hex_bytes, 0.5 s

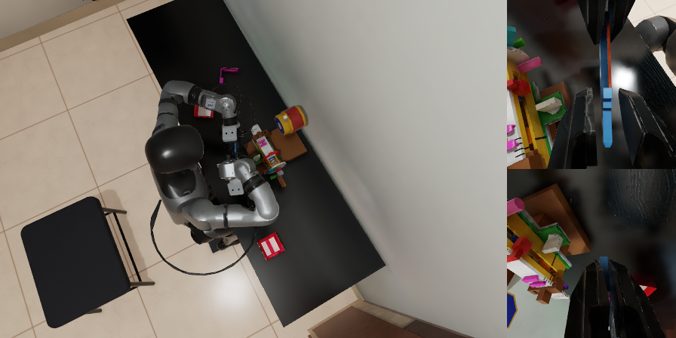R -60 1103 326, 9 93 34, -99 13 -9, 6. L -65 1106 385, 15 66 -74, -99 12 -9, 20. Camera 1257, 0 96 28, 100 0 0

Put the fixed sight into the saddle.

800800800800800800FFF7FD8016868077FF7F9610
